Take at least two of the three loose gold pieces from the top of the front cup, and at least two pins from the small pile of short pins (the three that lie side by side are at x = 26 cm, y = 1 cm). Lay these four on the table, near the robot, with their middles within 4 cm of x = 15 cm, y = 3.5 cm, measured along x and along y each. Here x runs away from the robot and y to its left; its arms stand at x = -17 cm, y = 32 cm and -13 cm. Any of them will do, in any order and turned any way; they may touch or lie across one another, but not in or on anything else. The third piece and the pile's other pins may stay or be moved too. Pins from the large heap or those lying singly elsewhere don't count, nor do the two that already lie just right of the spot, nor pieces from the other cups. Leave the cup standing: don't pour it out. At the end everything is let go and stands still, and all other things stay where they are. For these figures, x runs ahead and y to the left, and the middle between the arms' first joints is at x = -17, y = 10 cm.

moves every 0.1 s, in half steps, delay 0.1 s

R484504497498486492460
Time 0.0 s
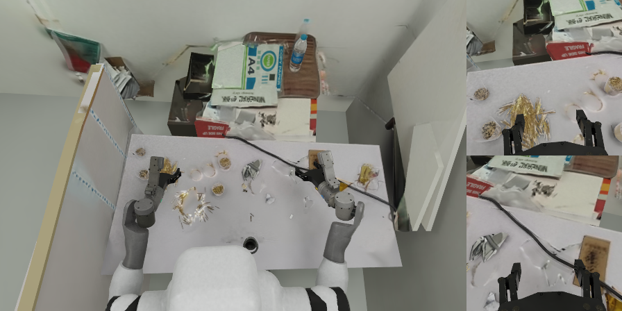C567 R575766352477561576596502528072e578754229 L441767352511559580599500486072e415756229

R468506496495472484460
R454512495493468480460
R444514493495468480478
R435516492495466480490
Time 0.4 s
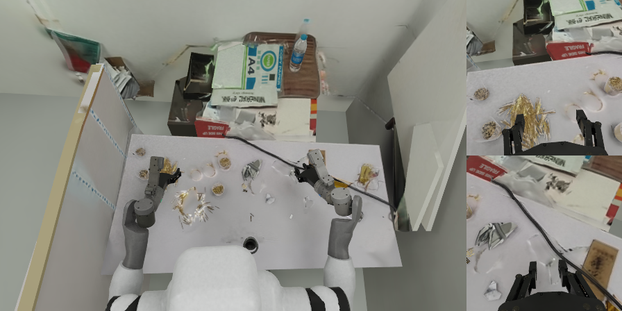C567 R568768351470566569589493545026e586751231 L441767352511559580599500486072e415756229

R437516491493466480500
R438514493495466480500
R438514493495466480500
R437516491495468480500
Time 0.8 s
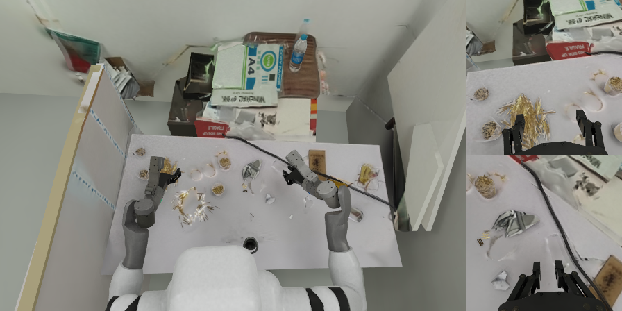C567 R555771349464573559574484565020e594746237 L441767352511559580599500486072e415756229

R440516493495468480500
R438516493493466482500
R438514495495466480500
R440514495495466480500
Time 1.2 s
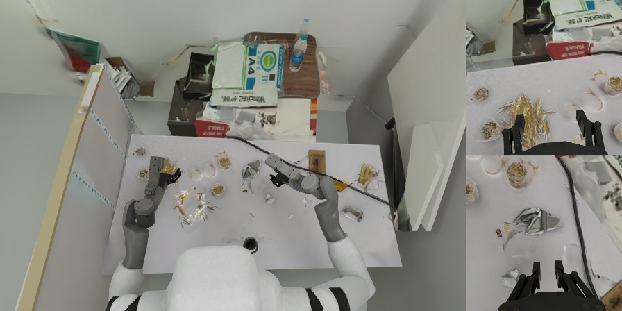C567 R543775347462580546555479581020e598742247 L441767352511559580599500486072e415756229

R438516493495466480500
R442516497495468480500
R440516495495468482500e502462574
R438516497495466482500e498458578
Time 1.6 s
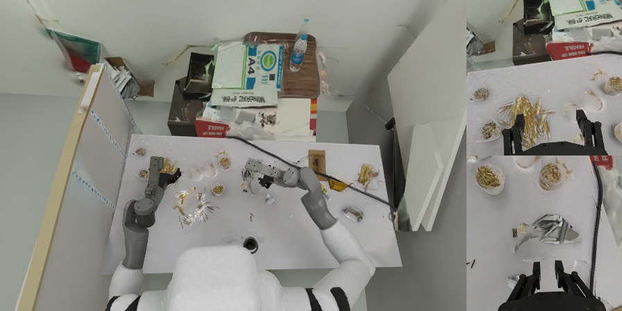C567 R530779345464587534531477592020e598737260 L441767352511559580599500486072e415756229

R446518497497466478500
R442518497497466480500
R438518495495466482500
R440520497495468480500e462458576
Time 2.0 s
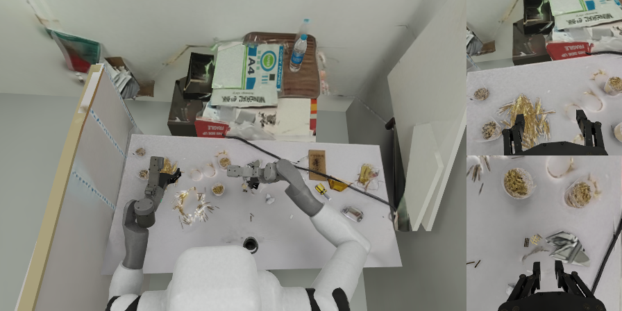C567 R518783344469593522505478597020e594731274 L441767352511559580599500486072e415756229

R440522495495468480500e458452576
R446520501497468480500
R444522497495466480500
R444526495495466480500
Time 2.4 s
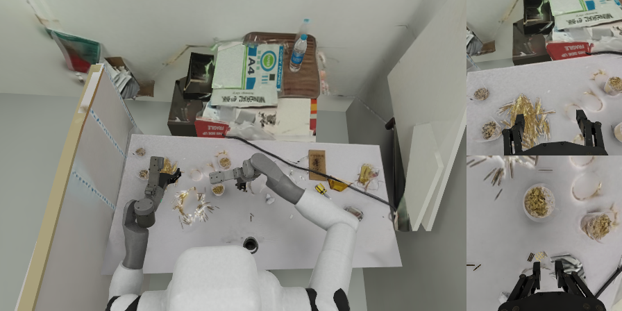C567 R506788342478597512479483596020e584724288 L441767352511559580599500486072e415756229

R444526495495468480500e427460556
R466516500497482488500e458458540
R476510507501484488500
R474518501499480488500
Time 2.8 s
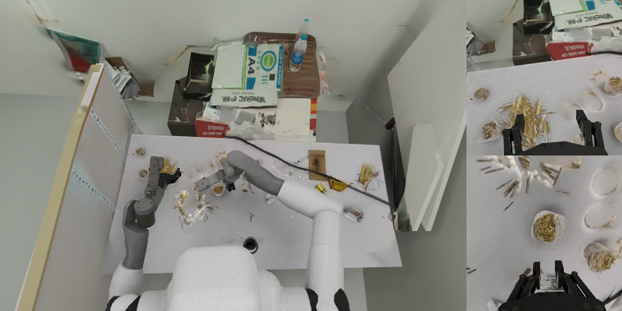C567 R497792341487599506460490591020e572719297 L441767352511559580599500486072e415756229

R464518496497480488500
R482510501498490492500e467468522
R486508501498492494500e473462522
R492508508502490492500
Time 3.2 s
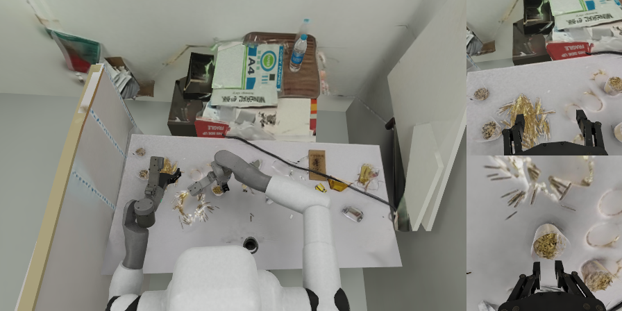C567 R491795340492600502450494586020e564715300 L441767352511559580599500486072e415756229

R486510501500490494500
R488508499500492494500
R490508501500492494500e473470514
R490506501500492496500e473466514
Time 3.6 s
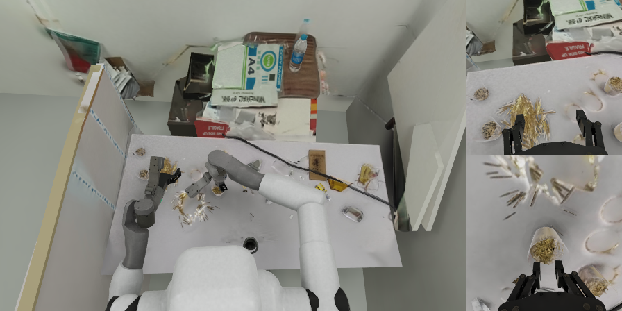C567 R489797340496600501444497583020e558712302 L441767352511559580599500486072e415756229

R497504510502494494500
R492506504500494496500
R492504498
Re490482505
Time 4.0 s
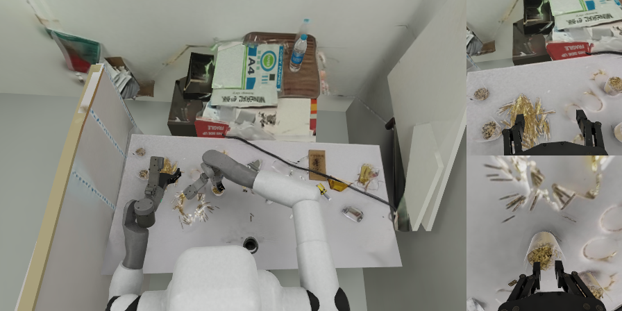C567 R487798340499600501440498580020e554708304 L441767352511559580599500486072e415756229

Re494482506
R504498508
R502500504
hold
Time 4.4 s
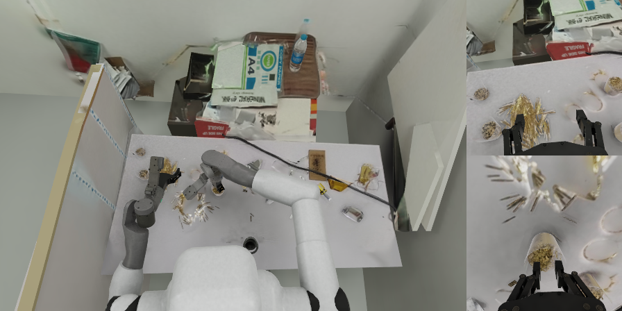C567 R487798340499600501440499580020e553707304 L441767352511559580599500486072e415756229

hold
hold
R504502498500498498500
R508506498500494498500
R508506498500494500500
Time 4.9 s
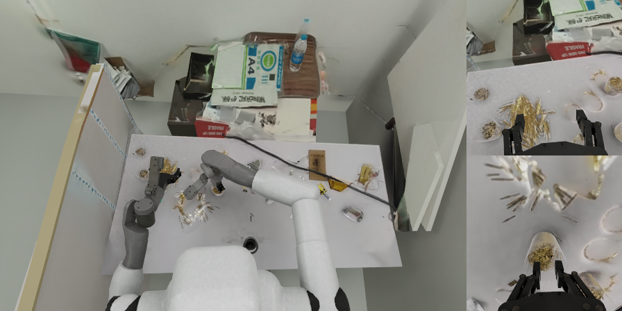C567 R487799340499600501439499580020e553706304 L441767352511559580599500486072e415756229

R506508500
R502512500e494486504
R500514498e490484505
R504508506502498498508
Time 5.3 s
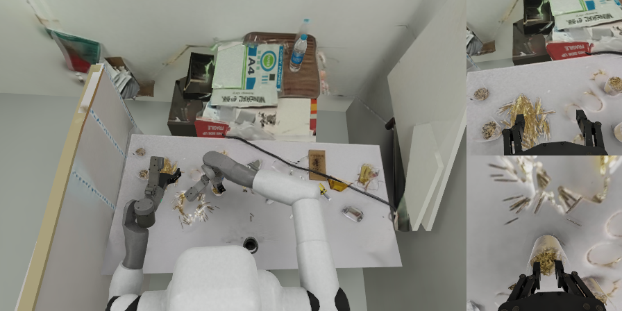C567 R487801339499600500438499579020e553706304 L441767352511559580599500486072e415756229

R504508502500500498508
R502510500500500500505
R500510498
R500510500
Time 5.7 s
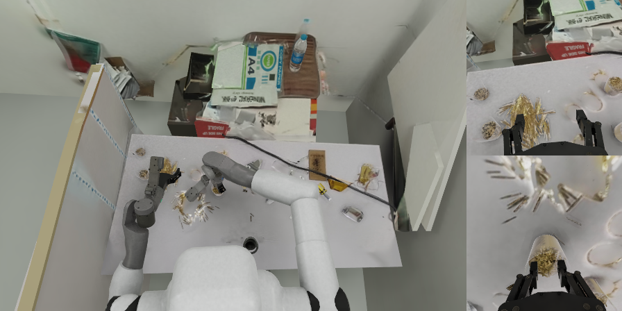C567 R488802340499600501438499578027e552705305 L441767352511559580599500486072e415756229

R502510500e492492502
R502510500e492490502
R500500500500500500500
hold
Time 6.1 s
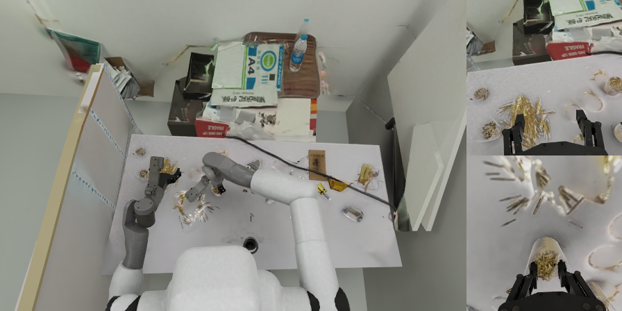C567 R488803340499600500438499578027e551704305 L441767352511559580599500486072e415756229

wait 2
R500504500
R500506500
R502506500500500500495
R502506500500498500495
R502508498500498498490
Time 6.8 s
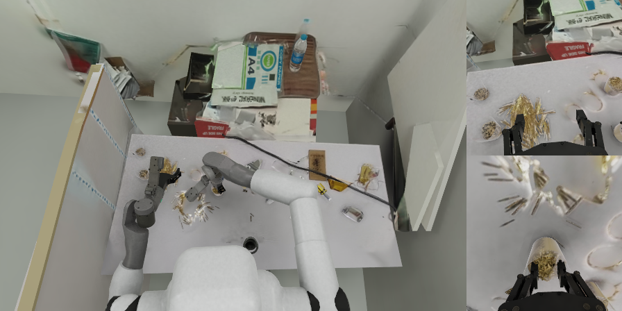C567 R487803340498600501438498579025e551704305 L441767352511559580599500486072e415756229

R504508496500500498490
R504508496498500498490
R504508496498500500492
R504506496498500500494
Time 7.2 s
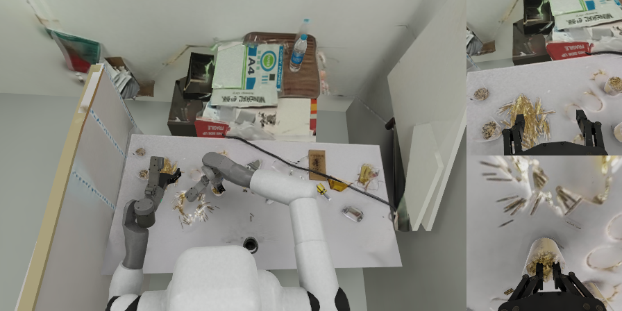C567 R487804340498600501438498578011e551705305 L441767352511559580599500486072e415756229

R504506496500500498495
R504504496500500498495
R502504496500500500495
R502490496e500484504
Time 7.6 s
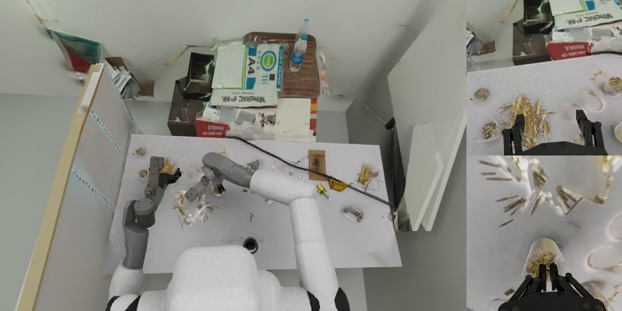C567 R487804340499600501438498579006e551704305 L441767352511559580599500486072e415756229

R502476496498500500505e502474506
R502458504
R502448506
R498464506
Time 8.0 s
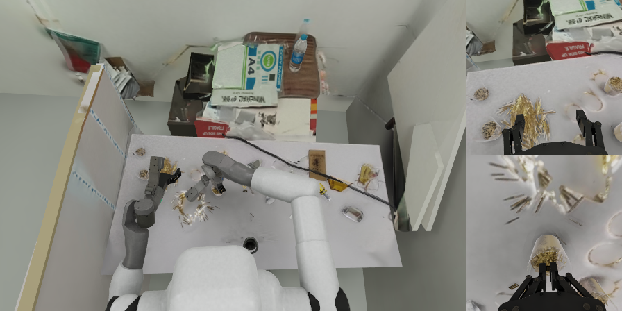C567 R488799339499600500438500579006e552701306 L441767352511559580599500486072e415756229

R496484506
R498496502
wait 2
R513496483500502500500
R528498466500506500500
